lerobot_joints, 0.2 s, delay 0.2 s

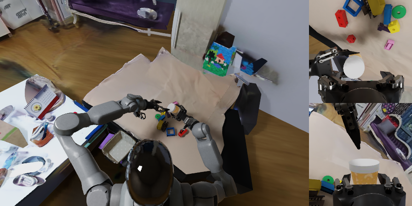R joints -39 55 18 114 -10 -34 -45, 599 -127 209, 77 50 -39, 63 -51 58, 64. L joints 126 53 -87 -94 60 -18 -8, 586 -68 256, 35 -76 -55, 77 57 -28, 95. Camera -92 -14 1265, 57 2 -82, 3 -100 0
{"right_j1.pos": -39.1, "right_j2.pos": 54.5, "right_j3.pos": 17.8, "right_j4.pos": 113.7, "right_j5.pos": -10.4, "right_j6.pos": -34.5, "right_j7.pos": -44.9, "right_grip.pos": 67, "left_j1.pos": 125.5, "left_j2.pos": 53.4, "left_j3.pos": -86.7, "left_j4.pos": -93.9, "left_j5.pos": 60.4, "left_j6.pos": -17.5, "left_j7.pos": -7.8, "left_grip.pos": 99}

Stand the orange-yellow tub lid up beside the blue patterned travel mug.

{"right_j1.pos": -39.1, "right_j2.pos": 54.5, "right_j3.pos": 17.8, "right_j4.pos": 113.7, "right_j5.pos": -10.4, "right_j6.pos": -34.5, "right_j7.pos": -44.9, "right_grip.pos": 23, "left_j1.pos": 125.6, "left_j2.pos": 53.8, "left_j3.pos": -87.5, "left_j4.pos": -94.7, "left_j5.pos": 60.5, "left_j6.pos": -17.5, "left_j7.pos": -8.1, "left_grip.pos": 100}
